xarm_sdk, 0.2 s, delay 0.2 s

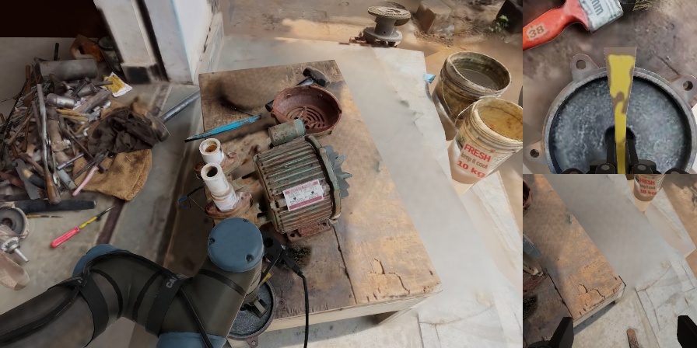R 376 -277 439, 49 1 -87, 1 -100 0, 87. L 278 95 44, 0 0 -100, -31 -95 0, 10. Camera 137 -13 781, 51 23 -83, 42 -91 0
right.set_servo_cartesian([376.5, -277.1, 439.1, -179.8, -29.6, 0.7])
right.set_gripper_position(848)
left.set_servo_cartesian([278.1, 94.9, 44.3, -180.0, -0.2, -17.9])
left.set_gripper_position(93)

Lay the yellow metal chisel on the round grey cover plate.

right.set_gripper_position(849)
left.set_servo_cartesian([276.9, 95.1, 37.5, -179.9, -0.2, -17.9])
left.set_gripper_position(288)
